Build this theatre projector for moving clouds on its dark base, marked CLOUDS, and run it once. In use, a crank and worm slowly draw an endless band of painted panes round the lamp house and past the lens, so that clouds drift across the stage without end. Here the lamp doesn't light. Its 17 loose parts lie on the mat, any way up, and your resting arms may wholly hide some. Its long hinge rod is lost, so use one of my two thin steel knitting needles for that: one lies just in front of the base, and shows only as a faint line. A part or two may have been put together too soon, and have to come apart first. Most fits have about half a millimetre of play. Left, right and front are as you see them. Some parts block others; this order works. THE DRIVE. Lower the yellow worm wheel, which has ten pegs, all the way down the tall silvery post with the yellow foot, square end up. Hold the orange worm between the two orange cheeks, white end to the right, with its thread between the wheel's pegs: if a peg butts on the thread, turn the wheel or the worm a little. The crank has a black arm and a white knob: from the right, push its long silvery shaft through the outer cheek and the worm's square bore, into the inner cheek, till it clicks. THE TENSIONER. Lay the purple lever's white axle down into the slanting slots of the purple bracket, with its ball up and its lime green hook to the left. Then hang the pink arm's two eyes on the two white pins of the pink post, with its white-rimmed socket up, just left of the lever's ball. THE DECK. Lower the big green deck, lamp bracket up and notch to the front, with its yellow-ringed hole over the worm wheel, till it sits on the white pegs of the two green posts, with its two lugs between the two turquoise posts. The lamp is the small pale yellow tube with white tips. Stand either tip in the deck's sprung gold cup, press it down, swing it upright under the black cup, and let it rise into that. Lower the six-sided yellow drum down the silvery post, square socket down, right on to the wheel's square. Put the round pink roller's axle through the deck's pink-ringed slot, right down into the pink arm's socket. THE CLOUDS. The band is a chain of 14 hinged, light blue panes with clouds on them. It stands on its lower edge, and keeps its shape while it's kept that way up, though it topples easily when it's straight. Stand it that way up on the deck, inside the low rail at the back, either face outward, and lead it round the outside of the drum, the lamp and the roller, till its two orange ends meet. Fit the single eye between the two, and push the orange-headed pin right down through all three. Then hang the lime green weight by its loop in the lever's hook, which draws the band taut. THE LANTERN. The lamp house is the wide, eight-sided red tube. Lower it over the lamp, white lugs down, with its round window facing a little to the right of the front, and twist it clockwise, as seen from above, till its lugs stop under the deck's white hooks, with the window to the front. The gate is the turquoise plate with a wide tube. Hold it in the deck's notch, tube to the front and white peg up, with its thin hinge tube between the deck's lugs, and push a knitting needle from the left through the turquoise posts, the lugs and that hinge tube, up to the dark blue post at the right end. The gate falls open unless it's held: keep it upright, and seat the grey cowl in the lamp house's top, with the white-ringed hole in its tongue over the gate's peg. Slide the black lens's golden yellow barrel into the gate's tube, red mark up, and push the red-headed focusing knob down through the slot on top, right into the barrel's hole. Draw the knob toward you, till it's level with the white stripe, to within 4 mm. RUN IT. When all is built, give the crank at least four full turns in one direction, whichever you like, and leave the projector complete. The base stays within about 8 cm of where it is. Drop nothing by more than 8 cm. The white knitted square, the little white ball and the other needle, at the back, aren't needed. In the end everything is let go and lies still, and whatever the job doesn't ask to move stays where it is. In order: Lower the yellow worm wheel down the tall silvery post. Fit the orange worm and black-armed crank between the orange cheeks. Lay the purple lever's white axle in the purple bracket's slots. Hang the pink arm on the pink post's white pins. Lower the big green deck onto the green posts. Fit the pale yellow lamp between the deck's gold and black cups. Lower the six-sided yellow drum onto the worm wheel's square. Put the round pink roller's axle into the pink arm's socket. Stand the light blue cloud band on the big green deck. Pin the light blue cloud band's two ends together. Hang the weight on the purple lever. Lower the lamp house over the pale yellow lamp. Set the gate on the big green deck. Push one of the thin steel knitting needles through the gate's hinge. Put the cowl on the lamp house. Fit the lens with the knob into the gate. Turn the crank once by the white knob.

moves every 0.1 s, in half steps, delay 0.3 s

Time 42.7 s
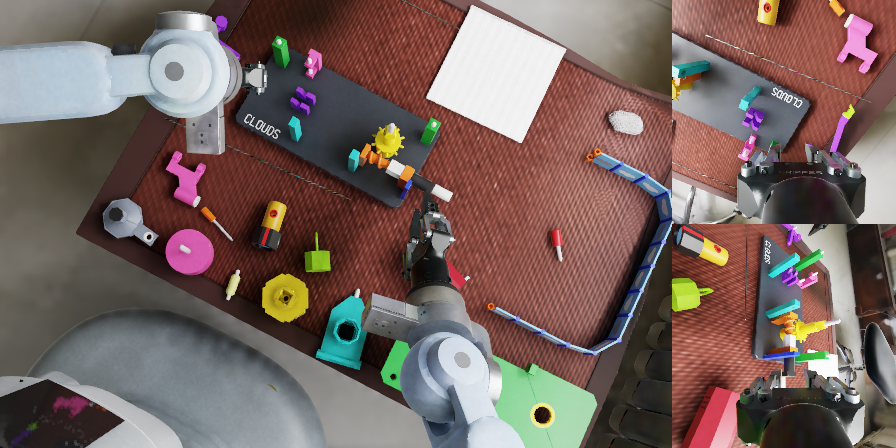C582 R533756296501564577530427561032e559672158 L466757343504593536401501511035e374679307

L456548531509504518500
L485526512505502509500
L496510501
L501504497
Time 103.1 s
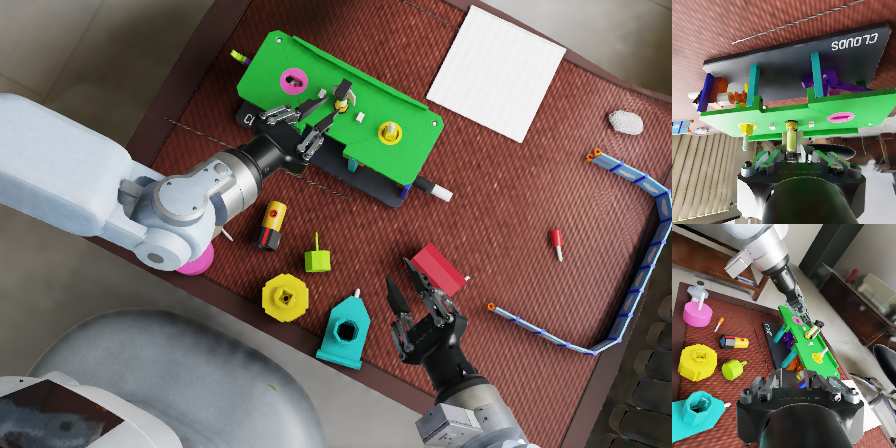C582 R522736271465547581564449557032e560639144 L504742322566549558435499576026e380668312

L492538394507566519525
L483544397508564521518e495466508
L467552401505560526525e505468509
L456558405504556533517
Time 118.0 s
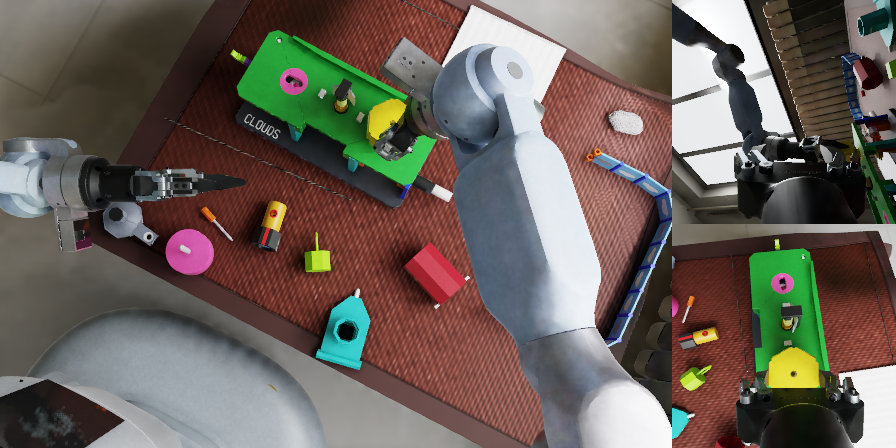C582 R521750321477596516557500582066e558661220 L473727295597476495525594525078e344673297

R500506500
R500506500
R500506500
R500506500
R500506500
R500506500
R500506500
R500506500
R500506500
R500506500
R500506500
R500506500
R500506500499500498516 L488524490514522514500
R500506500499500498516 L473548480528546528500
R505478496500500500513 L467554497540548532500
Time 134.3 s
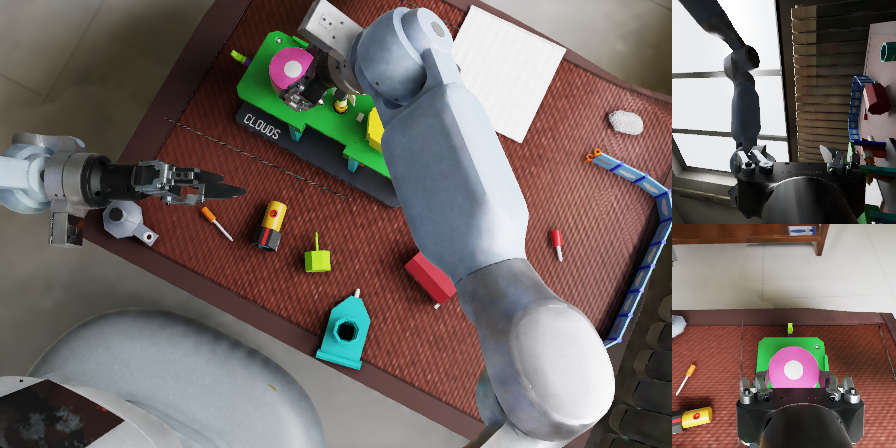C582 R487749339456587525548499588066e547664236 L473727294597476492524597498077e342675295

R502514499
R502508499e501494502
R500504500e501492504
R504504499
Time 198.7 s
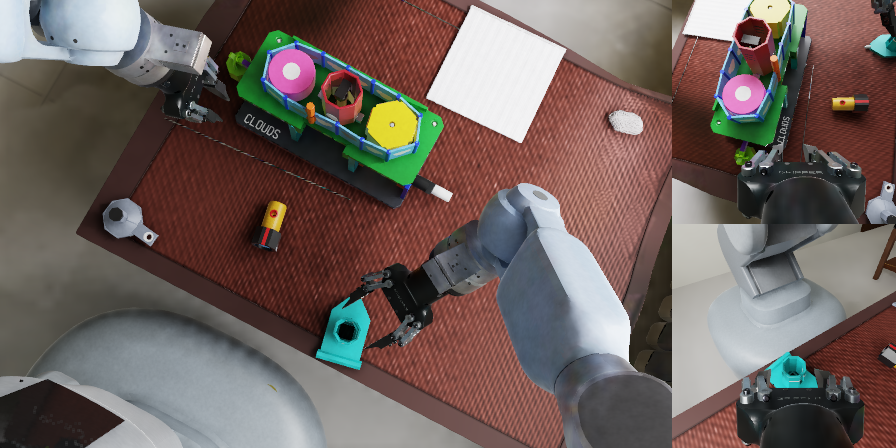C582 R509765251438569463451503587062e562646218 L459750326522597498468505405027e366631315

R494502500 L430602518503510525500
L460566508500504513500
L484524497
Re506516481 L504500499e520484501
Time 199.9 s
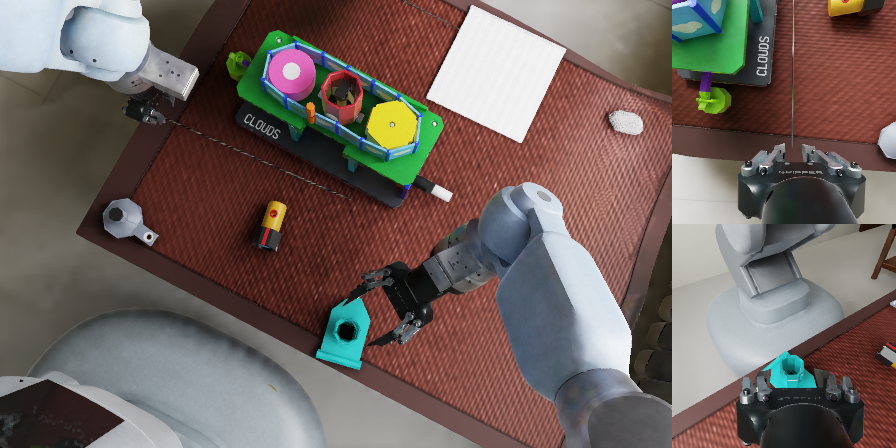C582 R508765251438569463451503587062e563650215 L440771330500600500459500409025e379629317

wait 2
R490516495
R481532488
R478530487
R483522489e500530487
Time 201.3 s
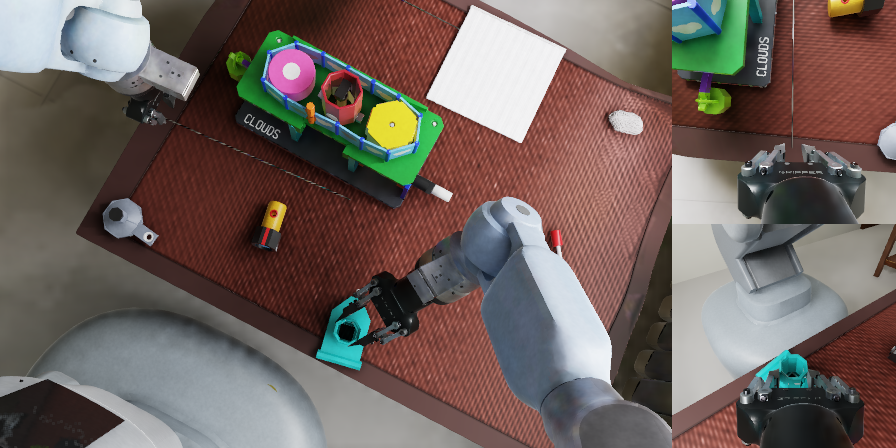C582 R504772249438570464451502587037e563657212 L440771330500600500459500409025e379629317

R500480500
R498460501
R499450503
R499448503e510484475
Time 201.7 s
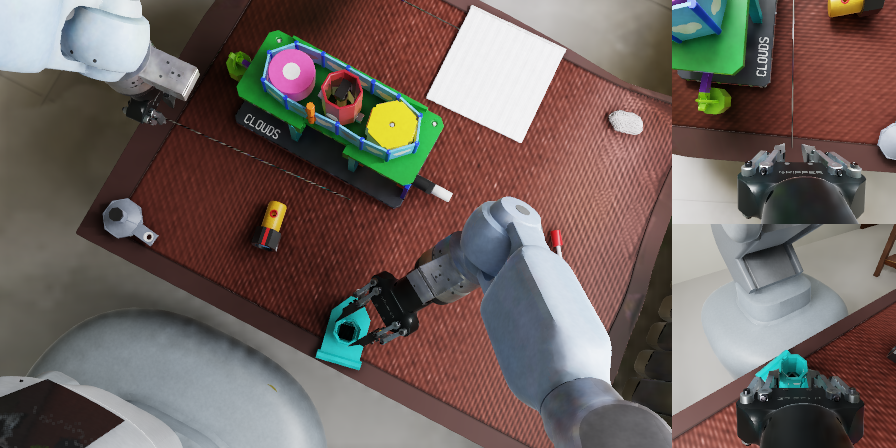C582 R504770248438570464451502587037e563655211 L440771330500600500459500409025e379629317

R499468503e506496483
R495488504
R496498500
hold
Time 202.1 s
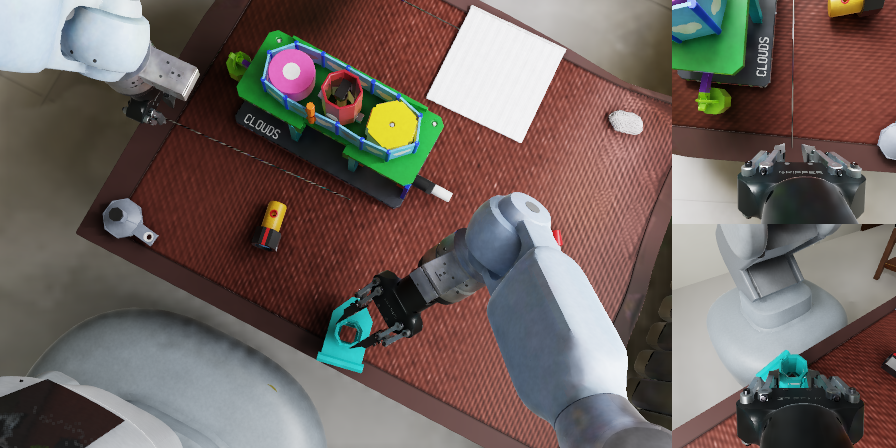C582 R505762249438570464451502587037e565653208 L440771330500600500459500409025e379629317

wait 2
R475486537524494489490
R452474571547490478490
R437472594562490479490
R443494592566494482490
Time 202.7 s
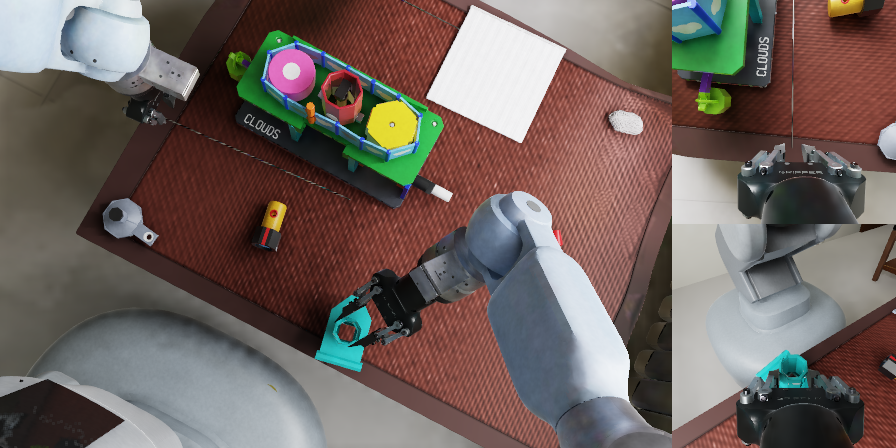C582 R504763251442575467451500587037e566651206 L440771330500600500459500409025e379629317

R454498588565498484490e508518452
R461492589565500486490e504528454
R469482589566502488490
R473476583564502489490
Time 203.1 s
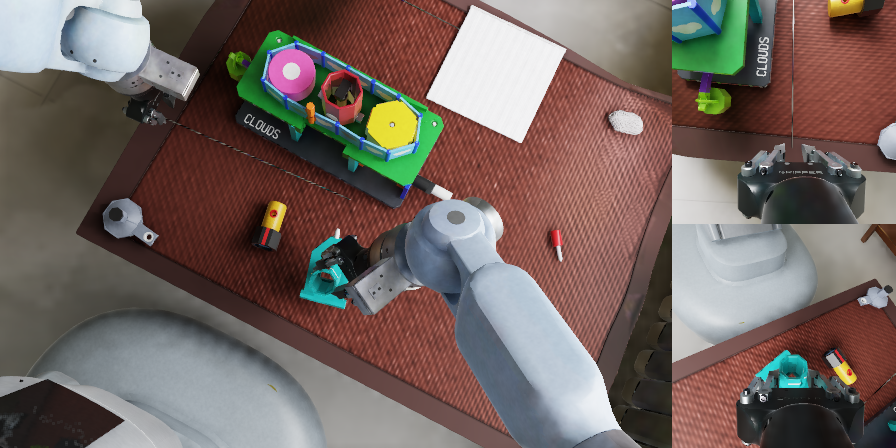C582 R495761276459590513445464575037e568650199 L440771330500600500459500409025e379629317

R479470581563504487490
R484466577565504486490
R487468567565502484490
R492474559562502483490
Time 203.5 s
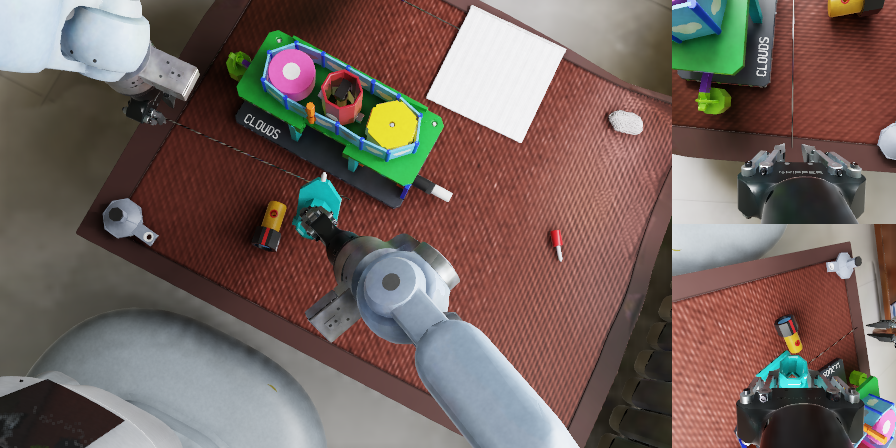C582 R492755296470576558441438551037e567655193 L440771330500600500459500409025e379629317

R490488536541500489490e488550496
R497504514521500494490e490538491
R504500509510502498490
hold
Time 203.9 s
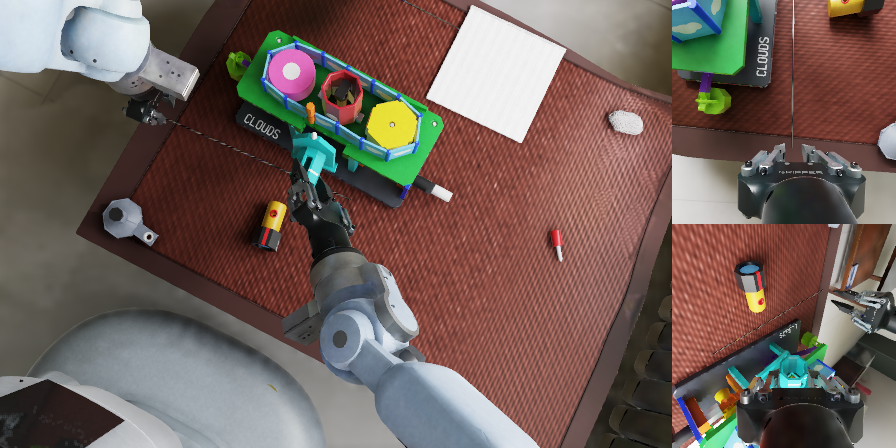C582 R490750307477552582434429525037e566662192 L440771330500600500459500409025e379629317

hold
hold
hold
hold
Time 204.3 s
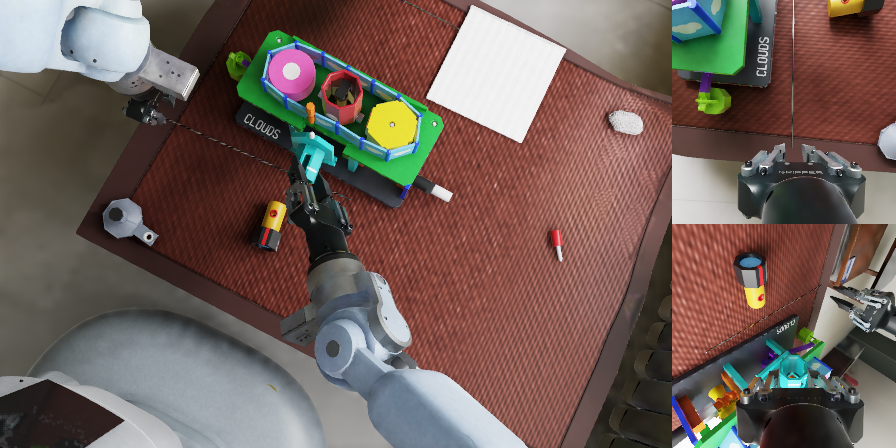C582 R491750308477549584434429524037e565665191 L440771330500600500459500409025e379629317

R499500498
R503500503
R505500509
R509500514
R508496516e498510494
R511496511502502499490e498510490
R514500503500506500490
R510504503499516498490
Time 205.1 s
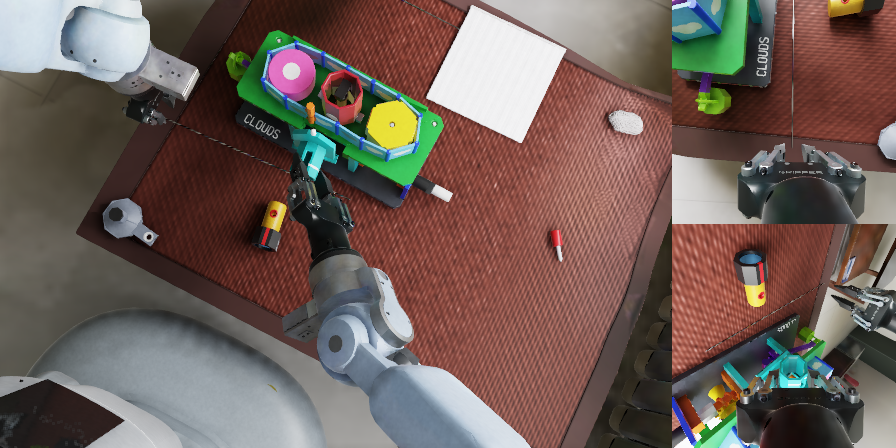C582 R491750310477550584434429524037e565666192 L440771330500600500459500409025e379629317

R504498509500526500490
R500498513500520500490
R502498512500510500490e486532492
R502498512e490530480
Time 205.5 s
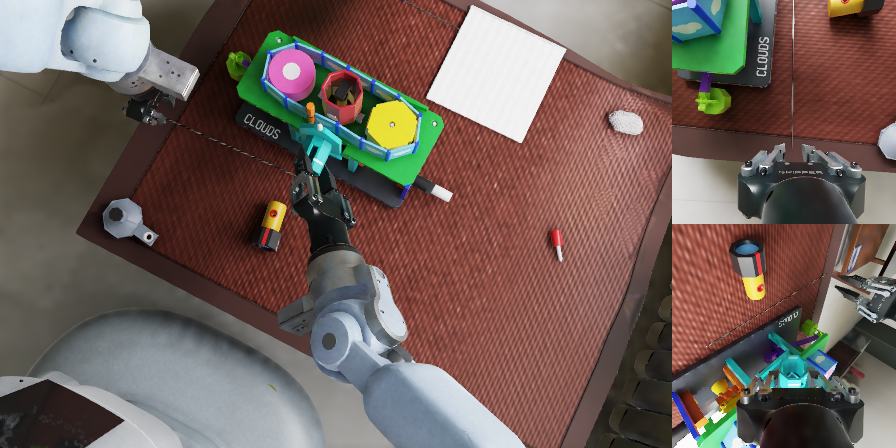C582 R493750311487550586437429531037e564669192 L440771330500600500459500409025e379629317

R503502507
R503500503
hold
hold
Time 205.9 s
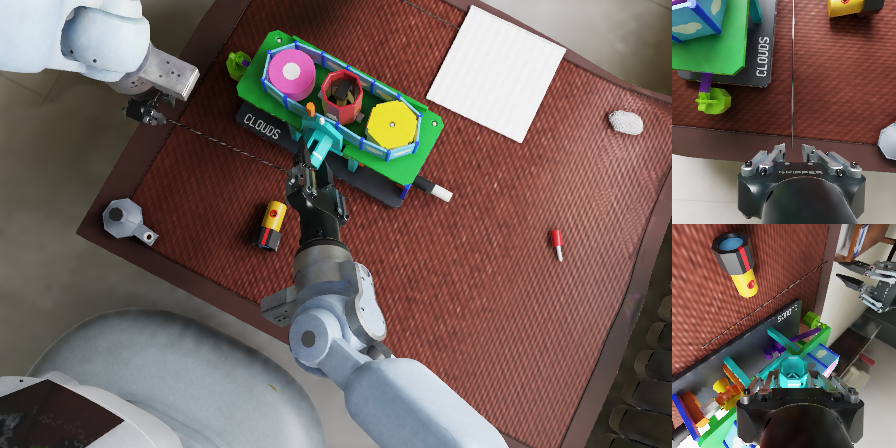C582 R493750313491550586438429534037e562673192 L440771330500600500459500409025e379629317

hold
L506518498500500500491
L511538496500498500491
L510544492500498500490
L507538495500500500495e539512502
L506528498500500500485e541498502
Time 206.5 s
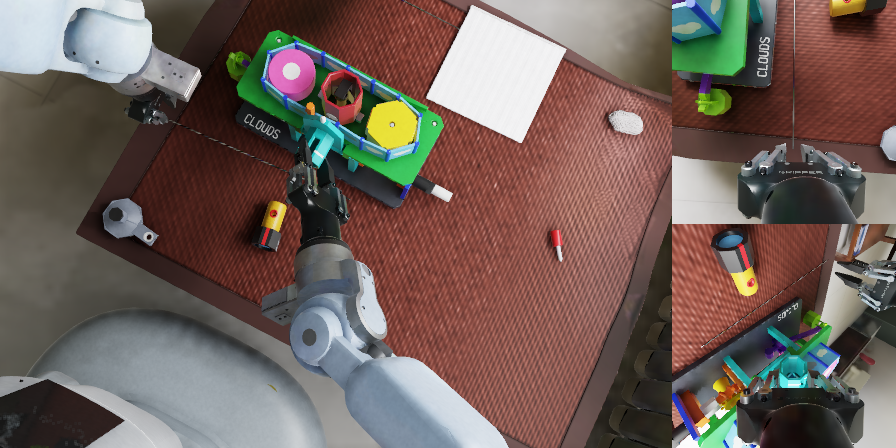C582 R494750314491550586438429534037e562674192 L441775330500600501459501409017e382631318

L496522506501500502487
L494502507501500502494
L493488505
L496468500e509460496
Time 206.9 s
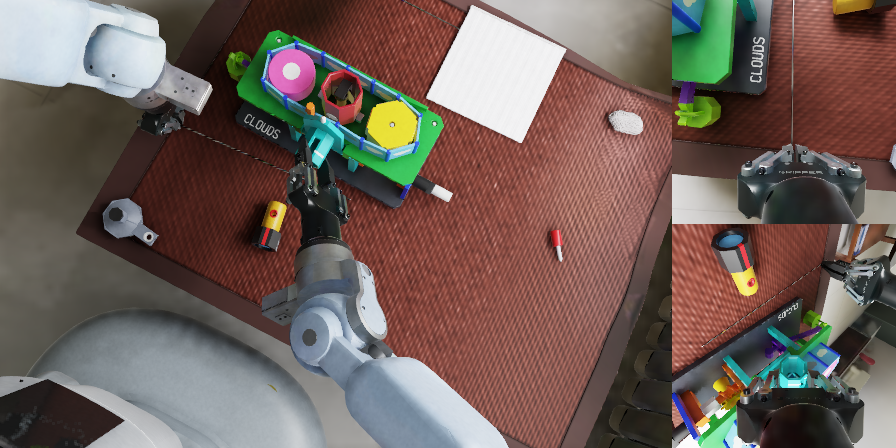C582 R494750314491550586438429534037e562674192 L443779328501600500459500409000e387632318

L499454503e511446494
L500460504
L499470503
L497486497
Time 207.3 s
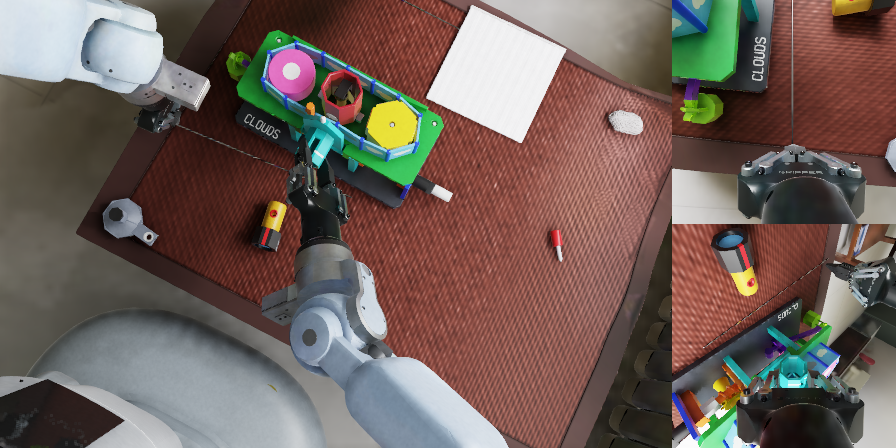C582 R494750314491550586438429534037e562674192 L442773329500600501459501409000e388628318

L496496501e507488497
L496500500e508492499
L497498503
hold
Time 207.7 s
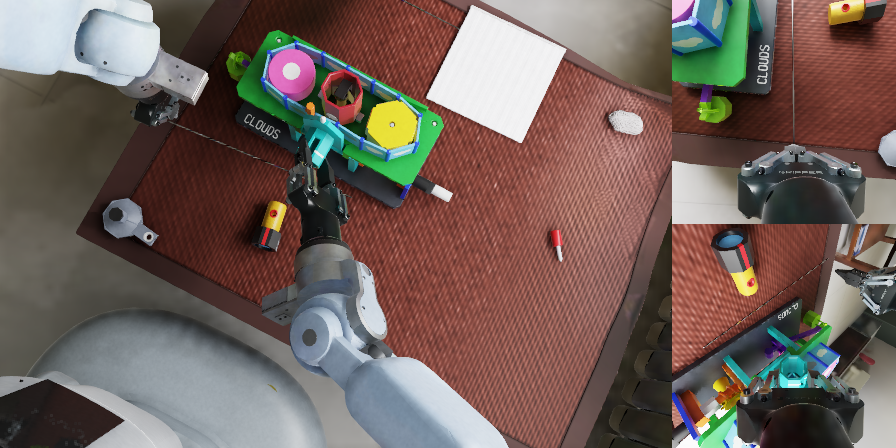C582 R494750314491550586438429534037e562674192 L442771329500600500459500409000e388623317

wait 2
L497512499500498500514
L497524499500496500512
L497532497498496501510
L499528498e526508501
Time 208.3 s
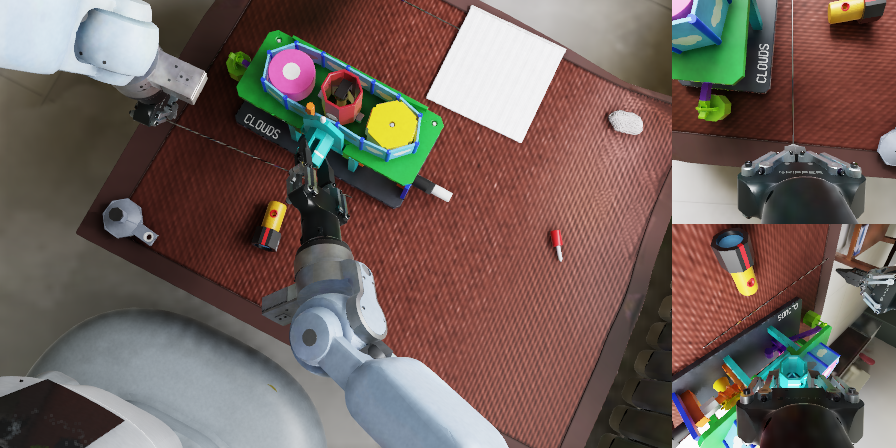C582 R494750314491550586438429534037e562674192 L442771329500600501459501409002e389624317

L504522499e532500499
L497516503
L498514505
L500516500
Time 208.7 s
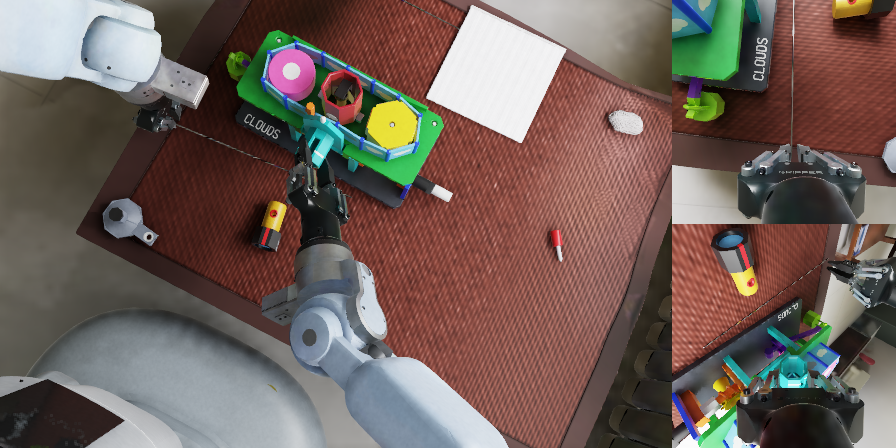C582 R494750314491550586438429534037e562674192 L442777328500600499461500408012e392626317

L500512500
L500508500e523494498
L501508502e526492496
L500506504502500499488
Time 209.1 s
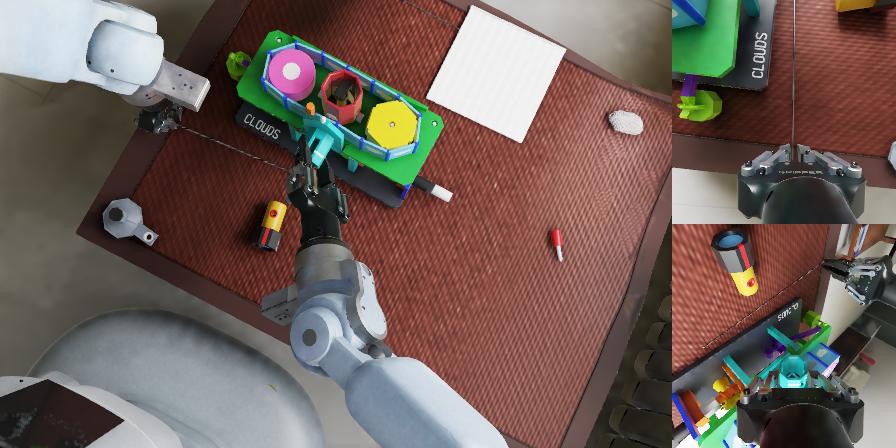C582 R494750314491550586438429534037e562674192 L441779329500600500461500408012e394627317

L500508504502500499488
L497506499500500500495
L497504499
L497504499e510498498
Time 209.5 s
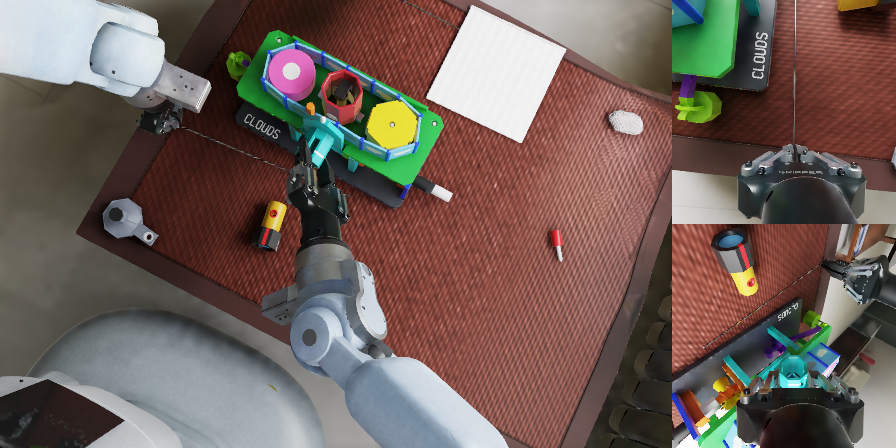C582 R494750314491550586438429534037e562674192 L442780329501600500461501408002e397626317

L497504499e510500498
L497504499
L497504499
L497504499
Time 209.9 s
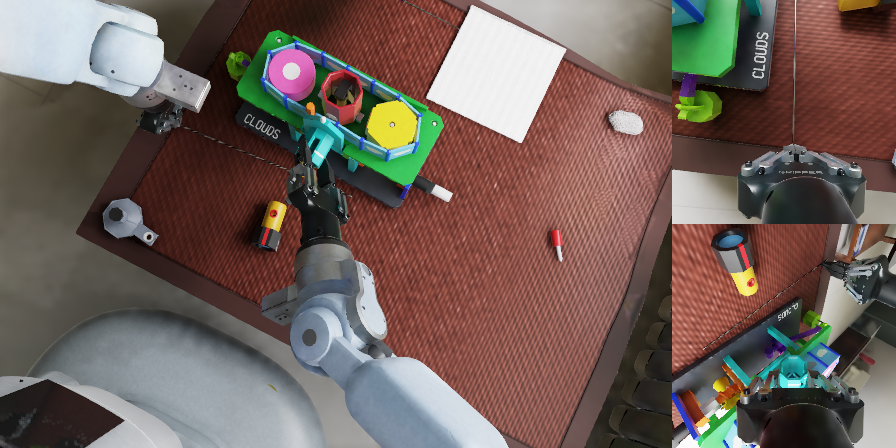C582 R494750314491550586438429534037e562674192 L442780329501600500461501408002e397626317

L497504499
L497504499
L497504499
L497504499
L497504499
L497504499
L497504499
L497504499
L497494499
L497484499
L500466500
L499454503
L501460502
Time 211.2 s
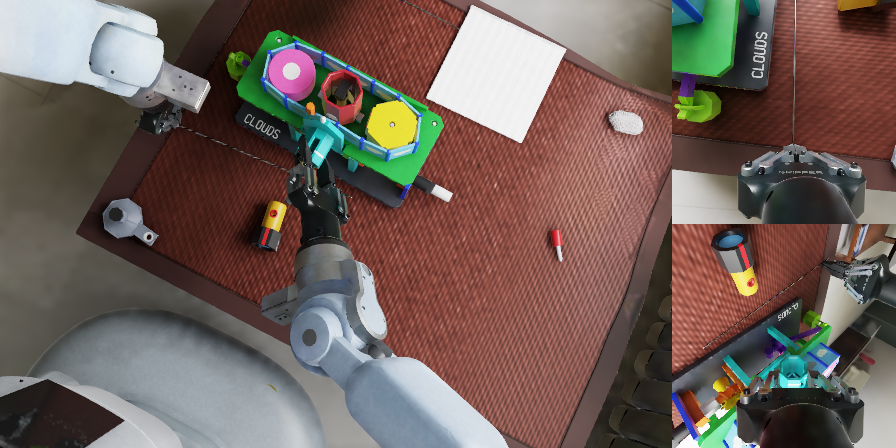C582 R494750313491550586438429534037e562674192 L442779328501600500461500408002e397624317

L500470500e508468493
L497486499e511480494
L499494503
hold
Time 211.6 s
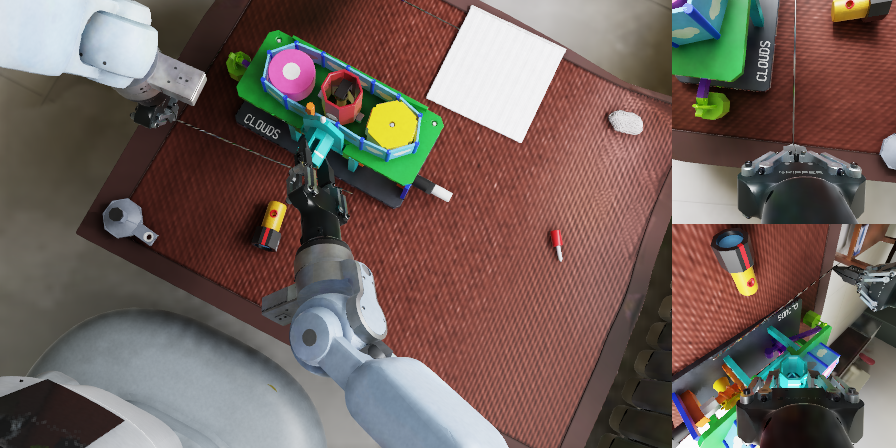C582 R494750313491550586438429534037e562674192 L441771329501600500461500408002e396619316

hold
hold
L465516532511504485499
L427530566523510470499
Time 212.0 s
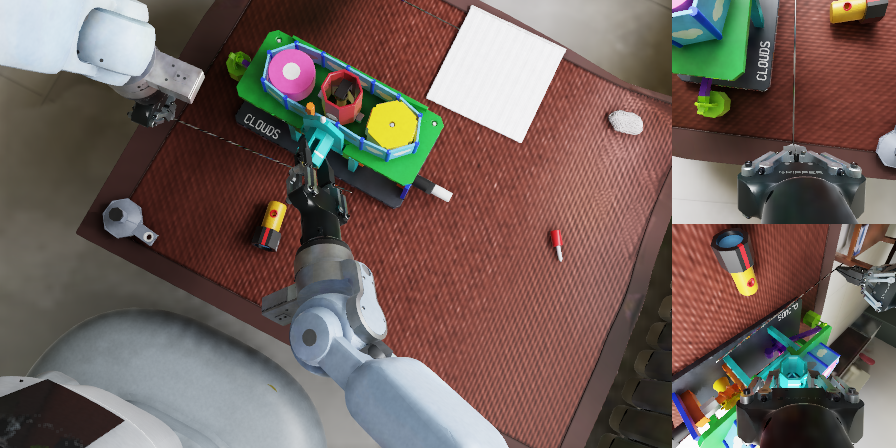C582 R494750313491550586438429534037e562674192 L441771329501600500461500408002e393618316

L391526575532506471499
L402514575538506471499e365526489
L426476577548504474499e375516481
L435448582556496479499
L466432568554496484499
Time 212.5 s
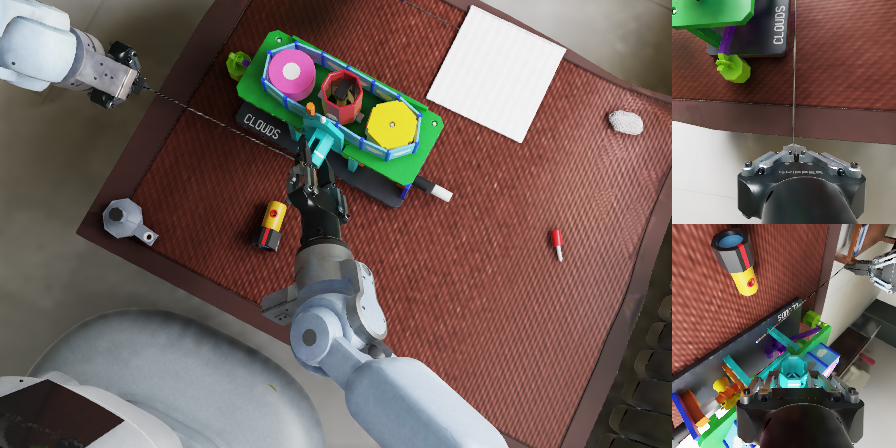C582 R494750313491550586438429534037e562674192 L427774346525594524456533416002e375620315

L475430563551496487499
L503460525529498493499
L518496487e494516500
L525502482e496510501
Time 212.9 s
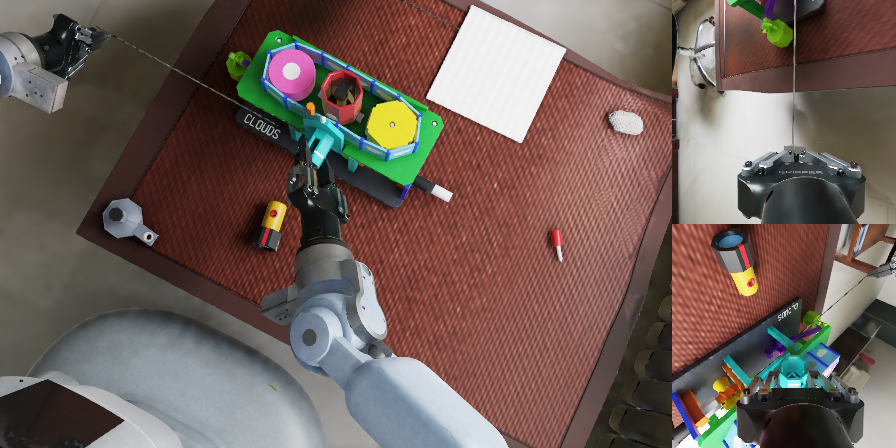C582 R494750313491550586438429534037e562674192 L418760364536572560465570437002e359622311

L511500496
hold
hold
hold
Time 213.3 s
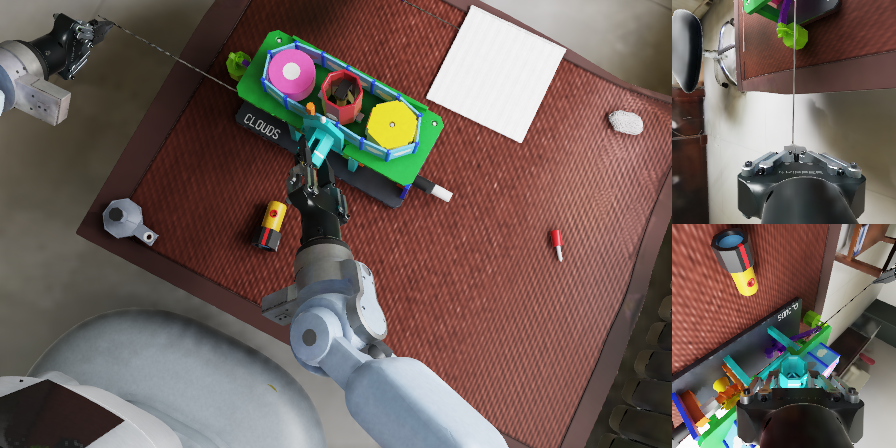C582 R494750313491550586438429534037e562674192 L421760362535570562466572439002e357624311

hold
L502500499
L505500496
L507498495
L509498495
L512498493
L516500492
L512500493
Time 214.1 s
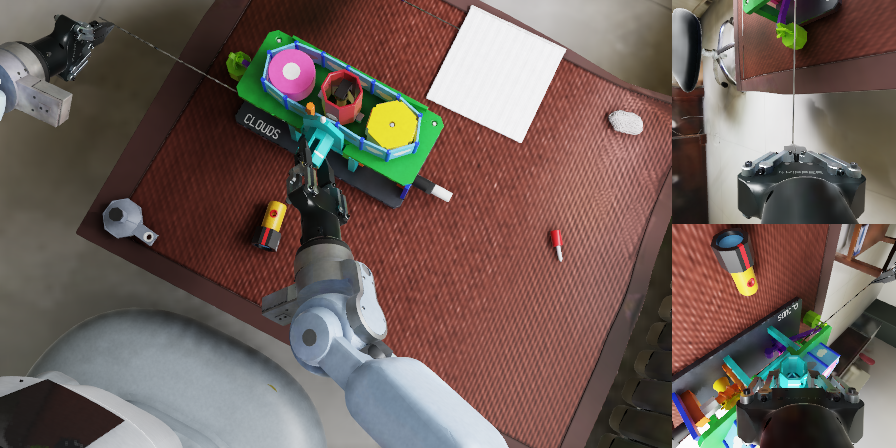C582 R494750313491550586438429534037e562674192 L421760362535570562466571439002e357624311

L511500494
L512500493
L511500494
L505500496
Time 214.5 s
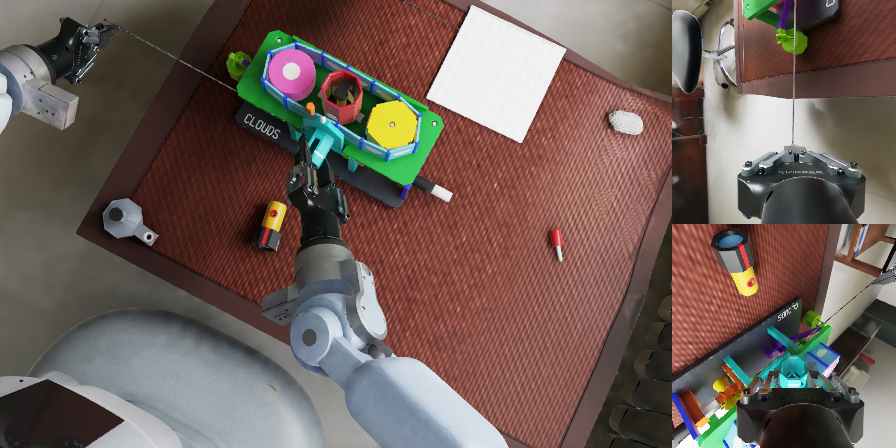C582 R494750313491550586438429534037e562674192 L423760361535570562466571439002e358625312

hold
hold
hold
hold
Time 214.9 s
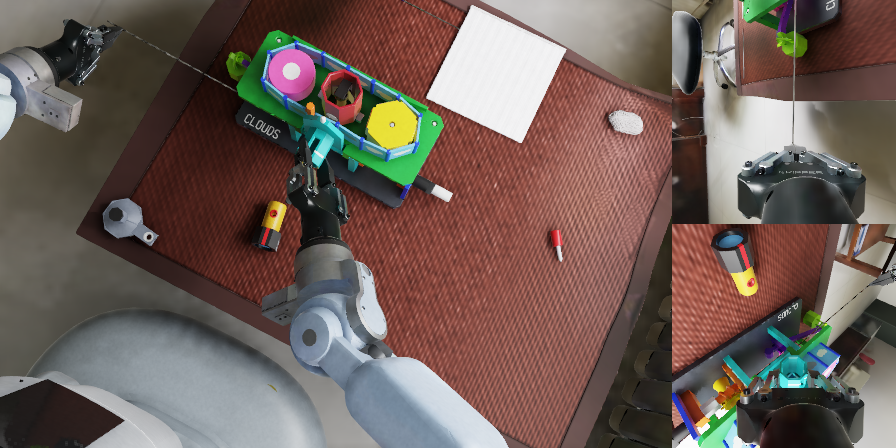C582 R494750313491550586438429534037e562674192 L424760360535570562466571439002e359625312

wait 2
L504500499
L507500495
L511498494
L511500494
L512500493
L514500492
L512500493
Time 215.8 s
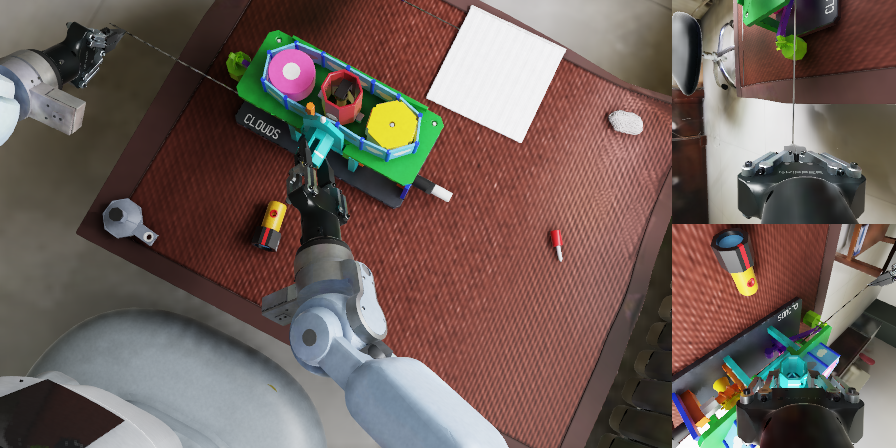C582 R494750313491550586438429534037e562674192 L426760359535570562466571439002e360625312

L512500493e519494506
L512500493e522494507
L509498495
hold
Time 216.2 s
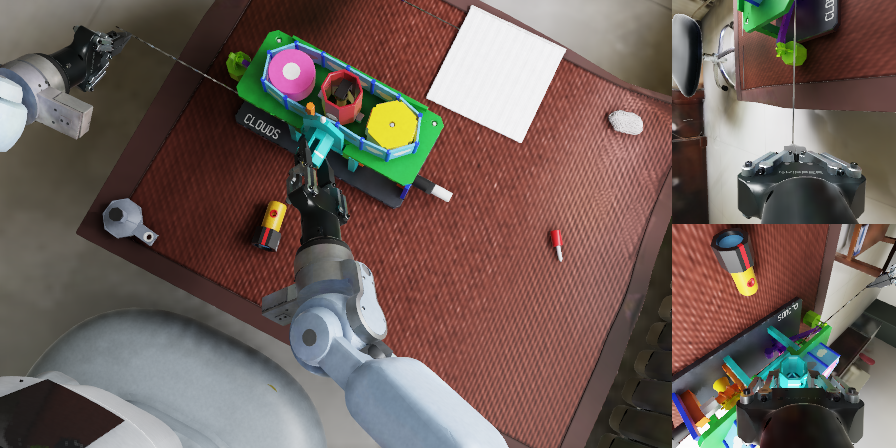C582 R494750313491550586438429534037e562674192 L428760358535570563466572439002e361626313

hold
hold
hold
L516500492
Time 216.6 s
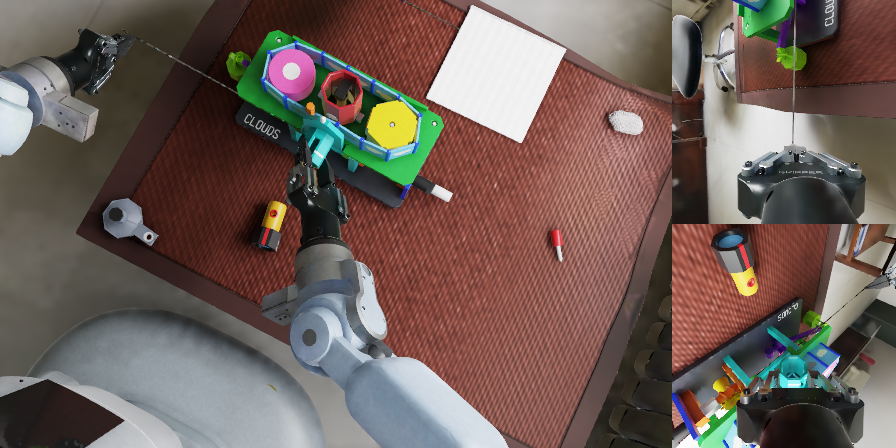C582 R494750313491550586438429534037e562674192 L429760357535570562466571439002e364625314

L532502484
L544502475
L542502476
L540502476e538502509
L537502480e541496508
L527500486
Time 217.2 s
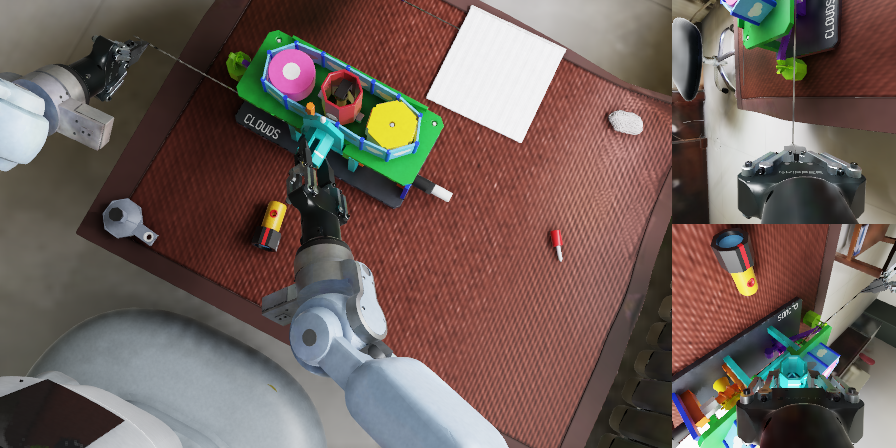C582 R494750313491550586438429534037e562674192 L436760354535570563466572439002e368627315

L518502487
L517502489
L517500489e534490504
L512500493e537484503
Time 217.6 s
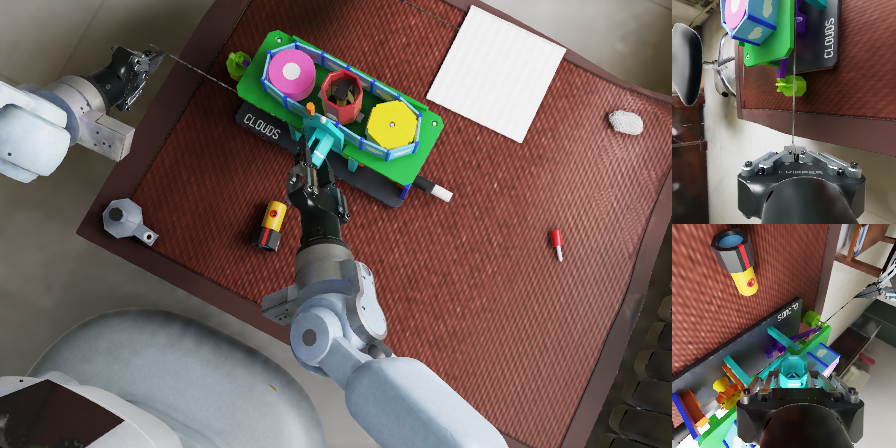C582 R494750313491550586438429534037e562674192 L441760351535570563466572439002e374627316

L512498493
L511500494
L514500492
L514500492e530490501
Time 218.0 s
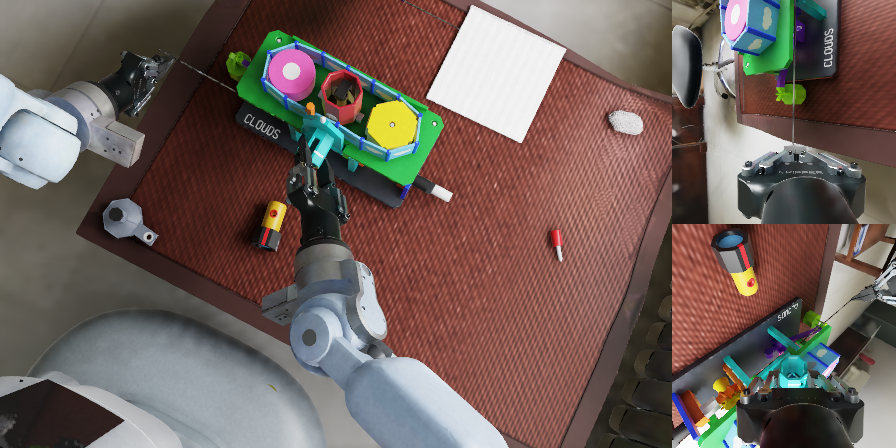C582 R494750313491550586438429534037e562674192 L444760349535570562466571439002e379626317

L509502495e528488500
L506500498
hold
hold
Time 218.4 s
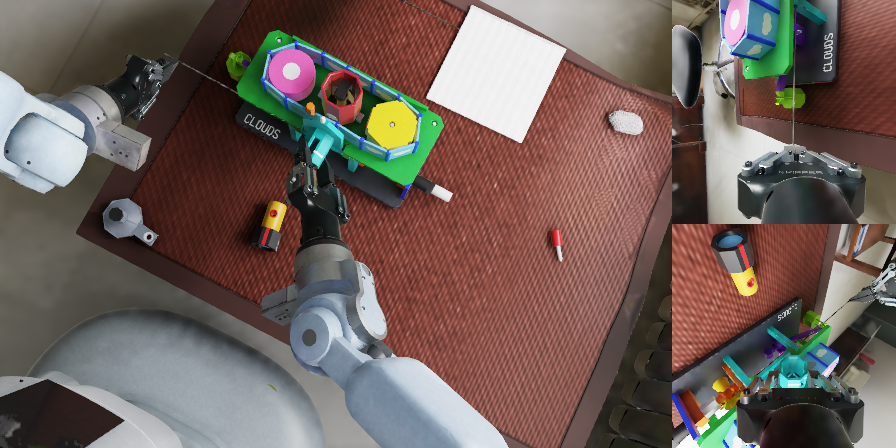C582 R494750313491550586438429534037e562674192 L446760348535570562466572439002e383626317

hold
L518500491
L535500480
L550500473
L553500470e551500500
L547500472e559496497
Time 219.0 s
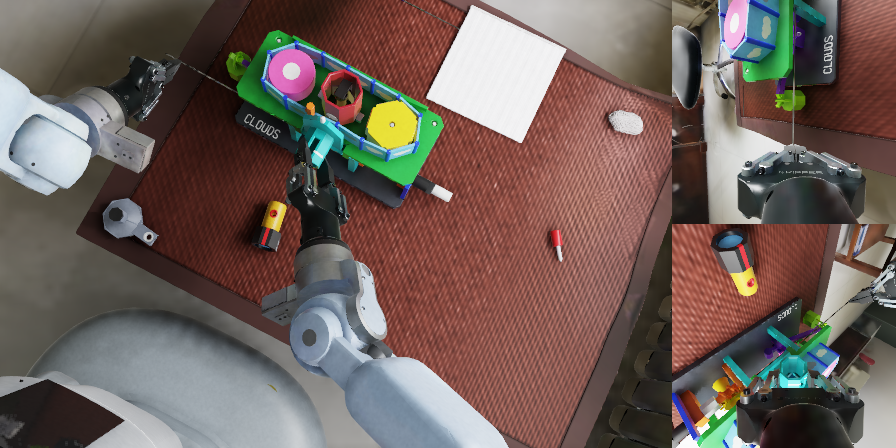C582 R494750313491550586438429534037e562674192 L448760347534570563466571439003e387626317

L548498474
L530498482
L525500486e537492495
L523502487e543490495
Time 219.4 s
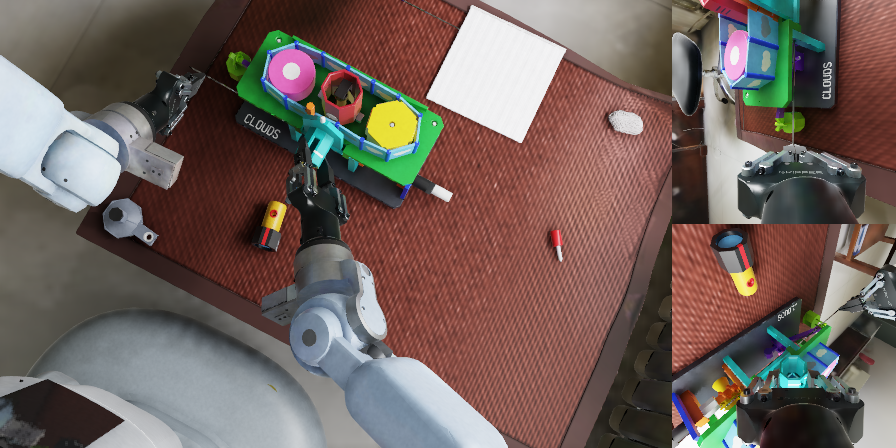C582 R494750314491550586438429534037e562674192 L457760342535570563466572439003e396627317

L524498489
L514500492
L516500492
L516500492e520496497
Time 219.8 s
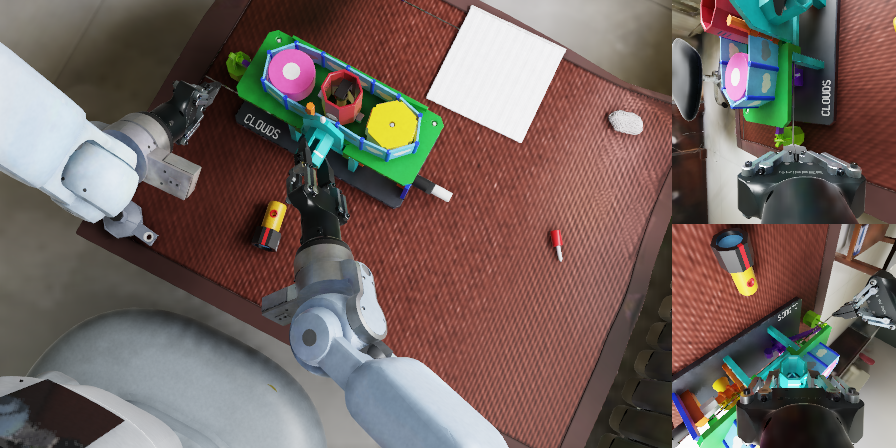C582 R494750314491550586438429534037e562674192 L462760339535570562466571439003e402626317

L516500492e522494496
L511500496
L507500497
L509500496
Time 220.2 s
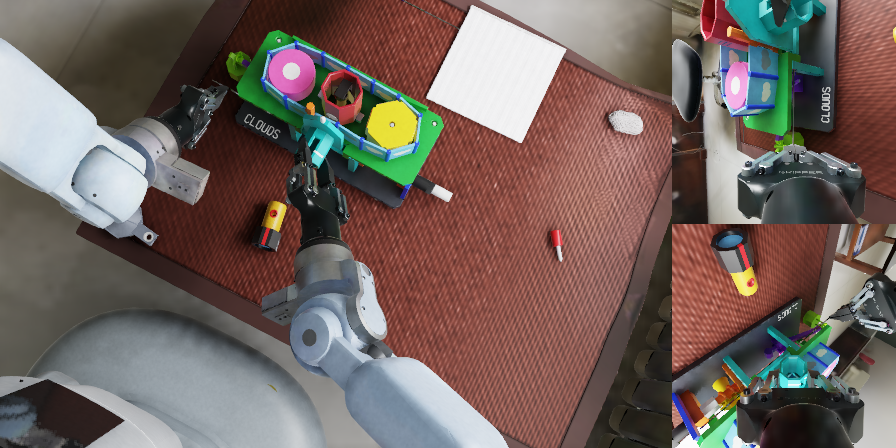C582 R494750314491550586438429534037e562674192 L464760337535570562466571439003e405626316

L509500496
L509500496
L509500496
L509500496
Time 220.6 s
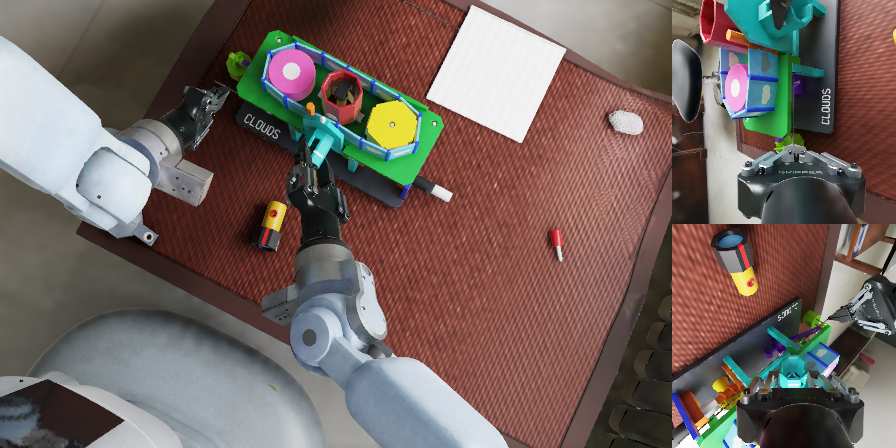C582 R494750314491550586438429534037e562674192 L464760337534570563465571439002e406626316

L507498495
L507498495
L507498497
L507498497
L507498497
L507498495
L507498495
L507498497
L507498497
L506500498
L502500499
L502500499500500500516
L504500499500500500516
L502500499500500500512
L493500503
L493500503
L493500503
